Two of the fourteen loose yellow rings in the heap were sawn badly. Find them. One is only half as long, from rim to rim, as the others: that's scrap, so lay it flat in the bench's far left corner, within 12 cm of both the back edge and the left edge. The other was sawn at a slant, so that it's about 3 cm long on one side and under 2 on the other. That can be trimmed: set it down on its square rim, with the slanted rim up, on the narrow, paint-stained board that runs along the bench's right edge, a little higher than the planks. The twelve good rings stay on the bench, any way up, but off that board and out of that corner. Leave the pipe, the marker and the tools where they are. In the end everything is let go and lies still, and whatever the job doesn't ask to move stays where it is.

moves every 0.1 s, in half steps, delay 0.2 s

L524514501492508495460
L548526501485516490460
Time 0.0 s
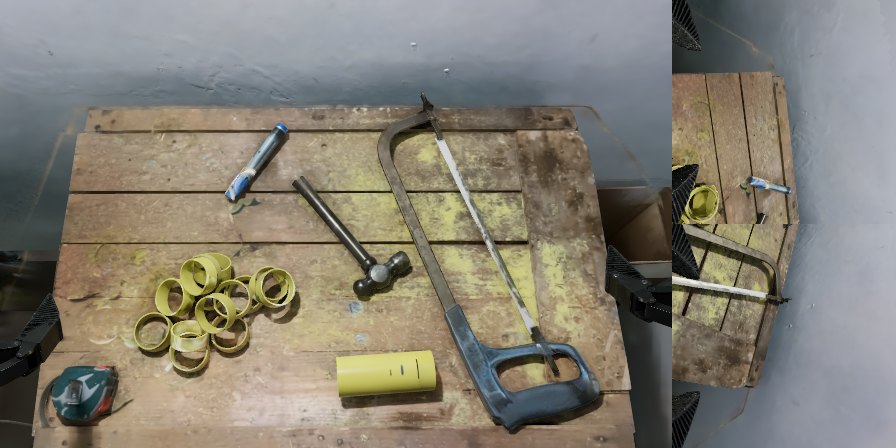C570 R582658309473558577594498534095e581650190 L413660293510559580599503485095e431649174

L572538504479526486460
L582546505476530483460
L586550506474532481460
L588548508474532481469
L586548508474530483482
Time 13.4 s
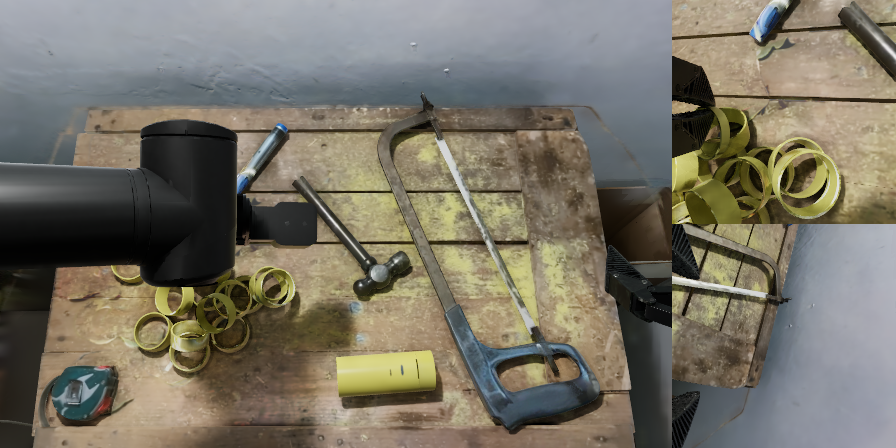C570 R582658309473558577594498534095e581650190 L454698313482596519503520402003e420581269

L502476486
L501458488
L503448490
L502450496
L502454502
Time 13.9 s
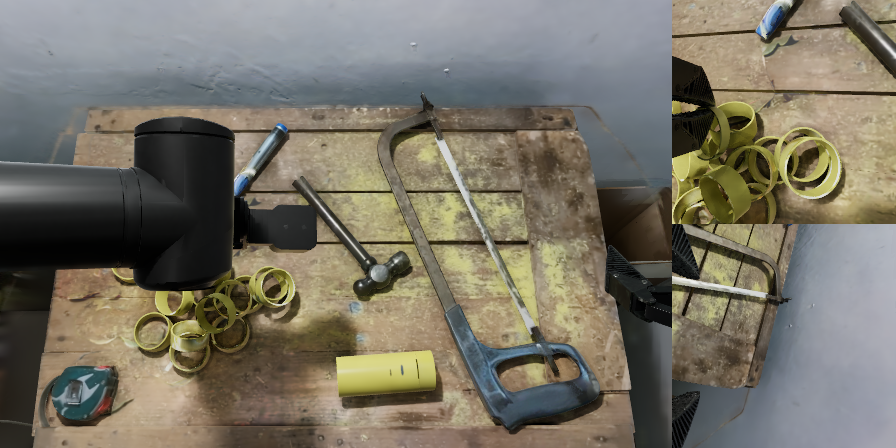C570 R582658309473558577594498534095e581650190 L454694310482597518503519402003e418579268

L500474502
L500490502
L500498500
hold
hold
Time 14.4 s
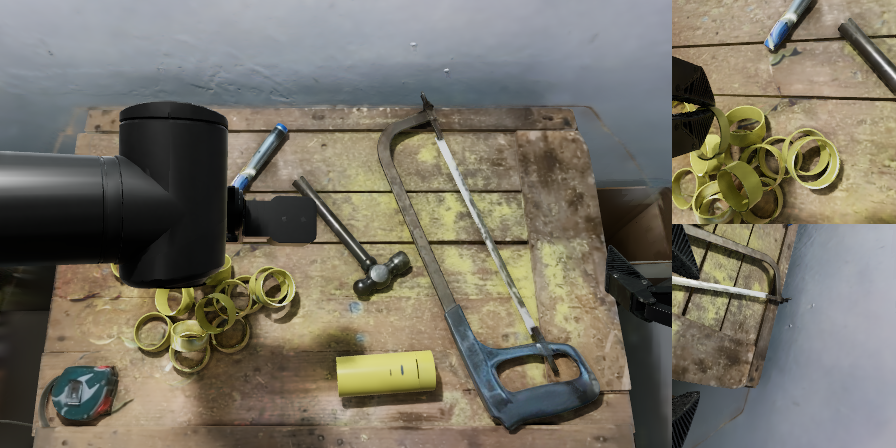C570 R582658309473558577594498534095e581650190 L454686309482597519503519402003e417574267

L479496528499508506497
L459494556497514510497
L434490585498518516497
L420488600500522520497
L414490605500522520497
L414494605500522520497e513508508
L413496607500522520497e511524509
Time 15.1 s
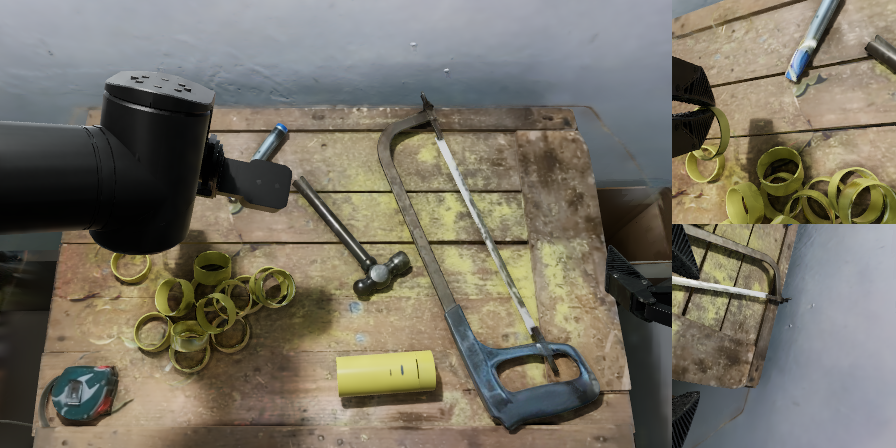C570 R582658309473558577594498534095e581650190 L443685326475595519485516402003e421568268

L418502599496522520497
L423524592498524522497
L428544588498526522497
L452584551496522520497e529602511
L469606525498518516497e530616503
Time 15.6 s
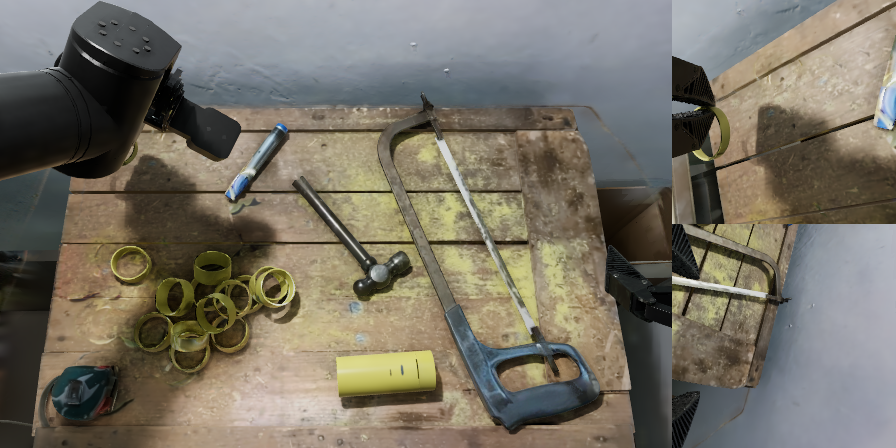C570 R582658309473558577594498534095e581650190 L424686352465590525461510409003e426575271

L496602496495510506497
L499570494
L500534502
L500520500
L502508502500500500515
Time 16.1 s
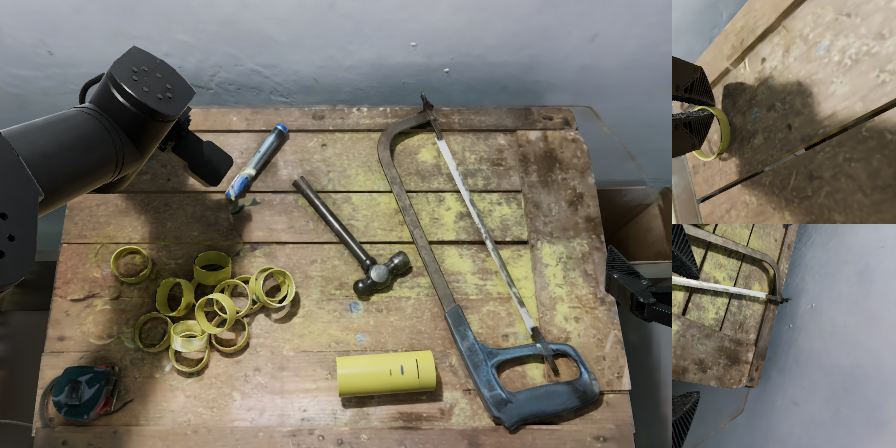C570 R582658309473558577594498534095e581650190 L418705357459587527451504413003e433595272

L502504502500500500515e492514495
L502502502500500500513e492510495
L502504498500498498506
hold
hold
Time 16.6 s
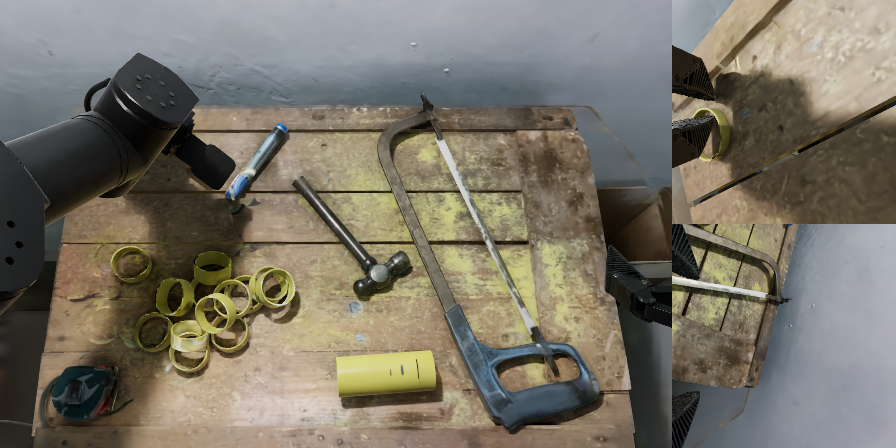C570 R582658309473558577594498534095e581650190 L418707357459587527450504413016e433598271

hold
hold
L509482495
L515466490
L519444478501492494500
L518430468499484488500
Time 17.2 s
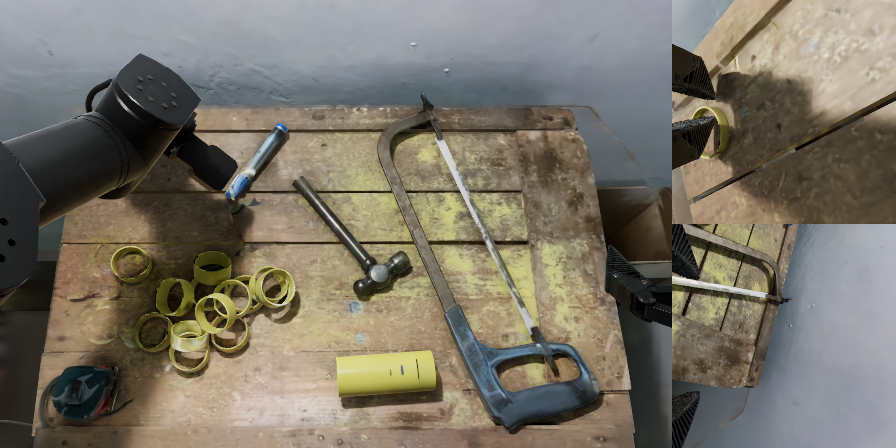C570 R582658309473558577594498534095e581650190 L420705356459587527451504413017e431596271

L516446443500474478500
L514470425501466472500e417468466
L515492405499462470500e412490458
L521498404500462468500
L521500402497464470500
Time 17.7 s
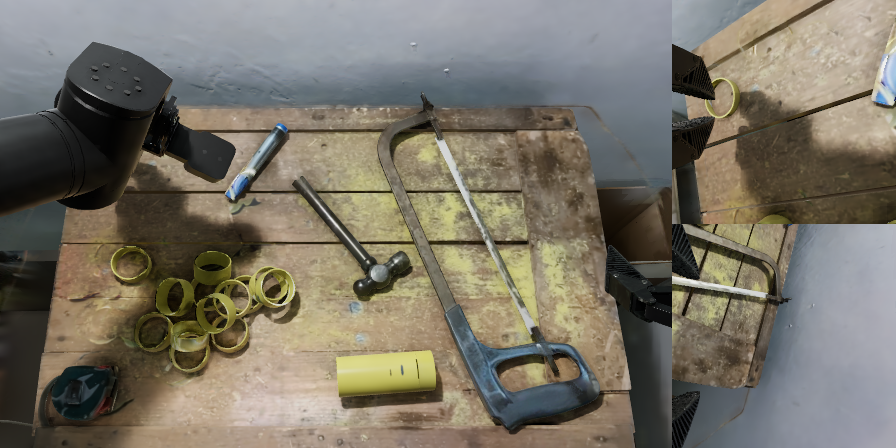C570 R582658309473558577594498534095e581650190 L423695342468593520472510405017e417583267

L517498403499462470500
L517496403499462470500
L517496401499462470500
L517494403499462470500e429534417
L517492401499462470500e432538408
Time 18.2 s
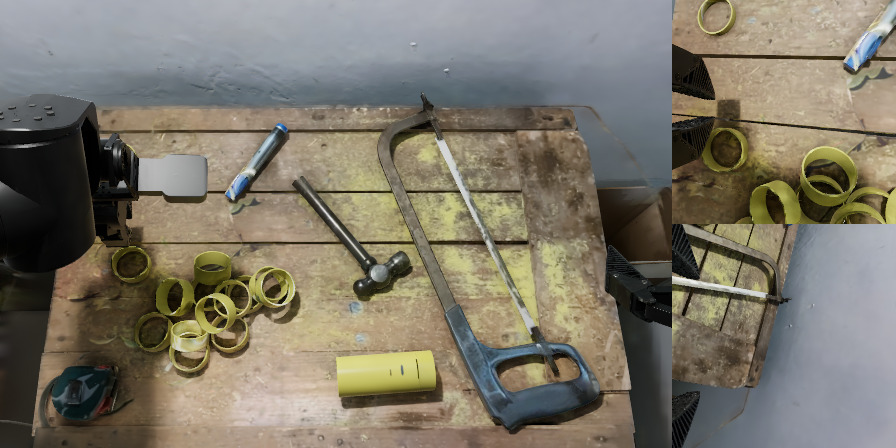C570 R582658309473558577594498534095e581650190 L427694320487598512506513401017e400583255

L517494399500462468500
L515492401499462470500
L509492424498470478500
L506494448500480484500
L503498474501490492500
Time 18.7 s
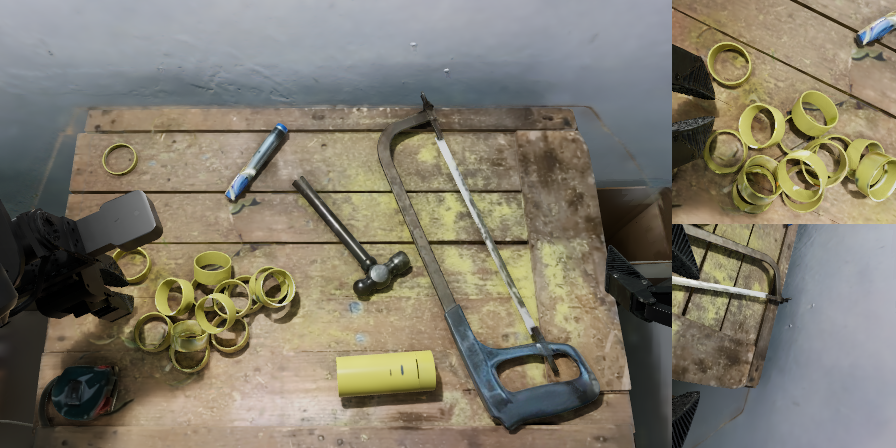C570 R582658309473558577594498534095e581650190 L431692295510599511542506410017e384590233

L499500490
hold
hold
hold
L504516500
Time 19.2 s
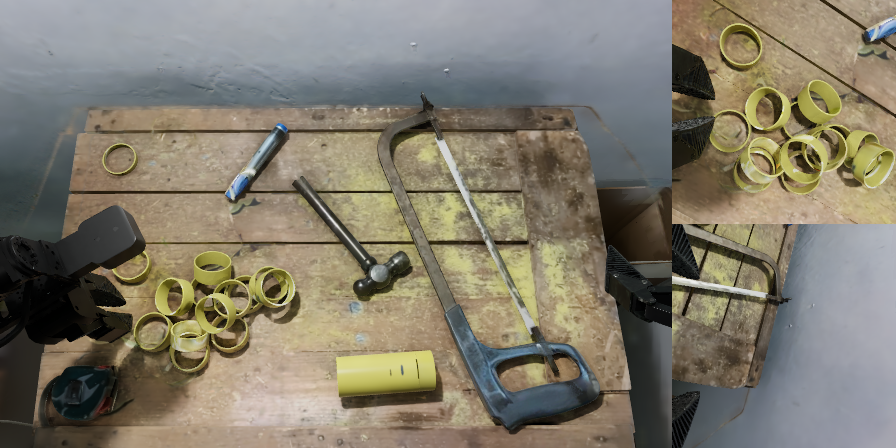C570 R582658309473558577594498534095e581650190 L431692289515598512551503414017e381590226

L506532503
L510552501496500500500
L510562501
L508554501
L502542500
L500528502
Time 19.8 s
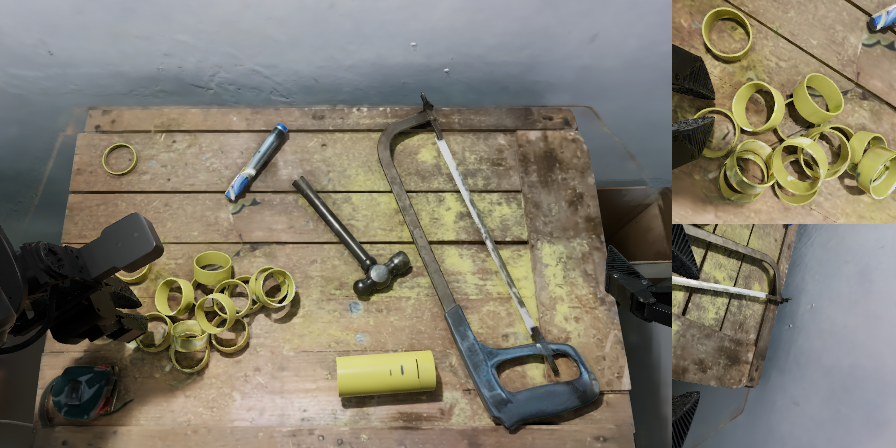C570 R582658309473558577594498534095e581650190 L434700290516598512550502414017e383593230

L500520500
L500510500500500500482
L498506500500500500482
L498502502500500500488
hold
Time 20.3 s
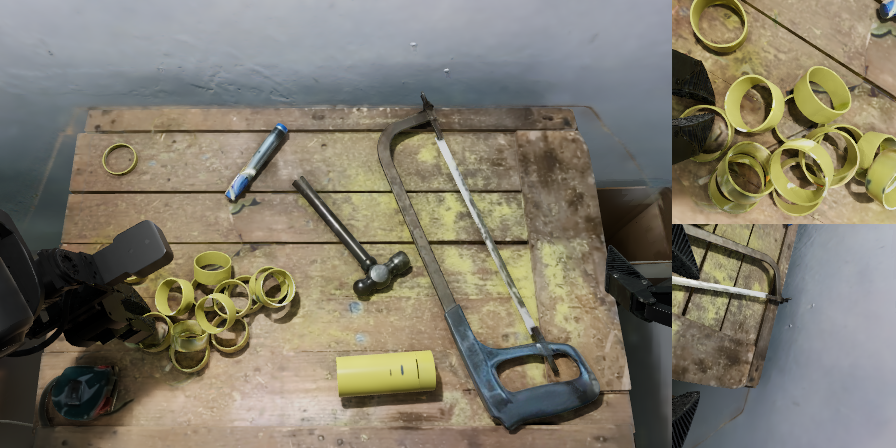C570 R582658309473558577594498534095e581650190 L435706290516598511550502414007e384596232

L496486500
L496472500
L500442502
L502420504
L501426510e490486485
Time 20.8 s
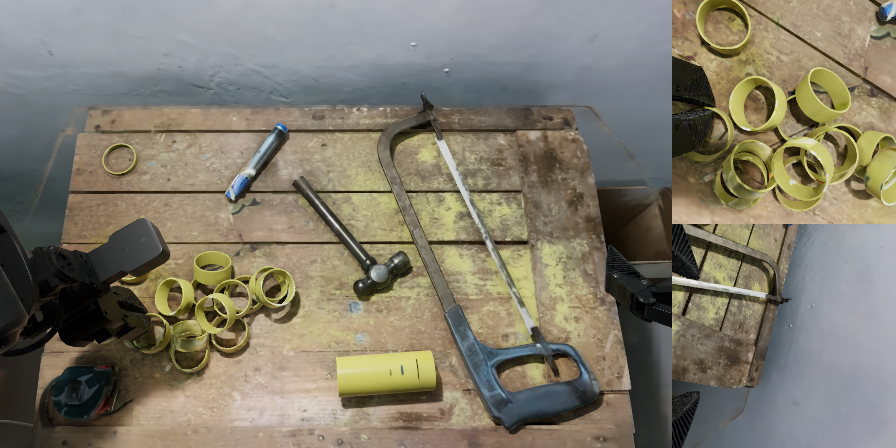C570 R582658309473558577594498534095e581650190 L434703289516598510550501414003e383595231

L501444508e493492487
L502474502
L502492500
hold
hold
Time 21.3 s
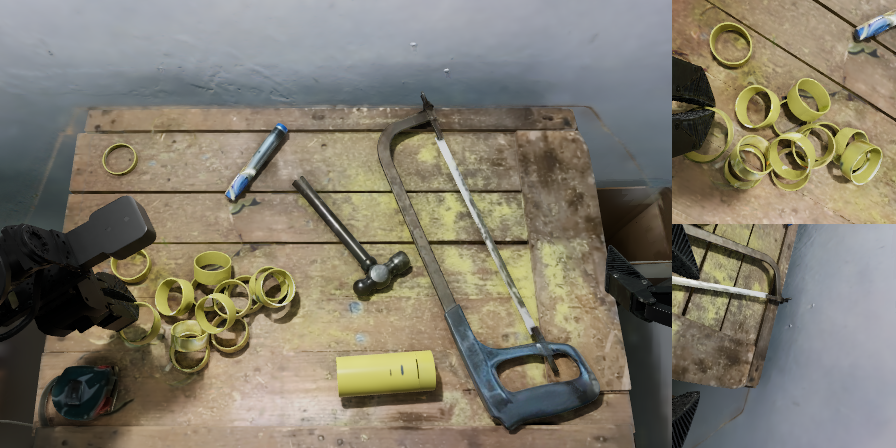C570 R582658309473558577594498534095e581650190 L434690290516598511550501414003e382591229

L519476492
L540454482
L575446476502502496498
L594450468
L605478462
L609504462500502496498
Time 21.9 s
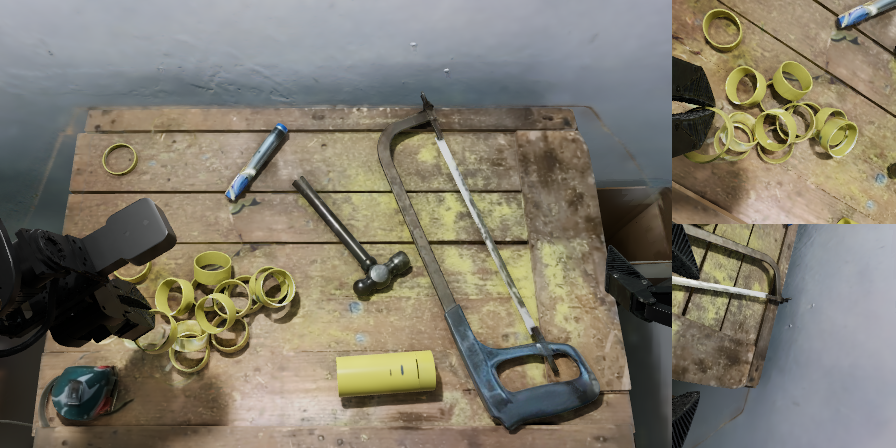C570 R582658309473558577594498534095e581650190 L444683285516598511551501414003e383591232

L595548460
L580576467
L558594464
L546596469
L520576480
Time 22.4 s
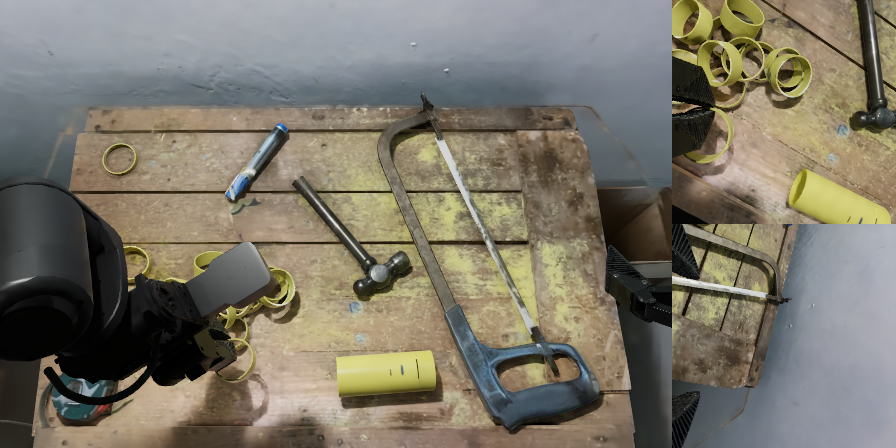C570 R582658309473558577594498534095e581650190 L468690278518598512551501414003e392601242

L508556485
L500532496
L501520494
L500510498500500498516
L500506498500500498516
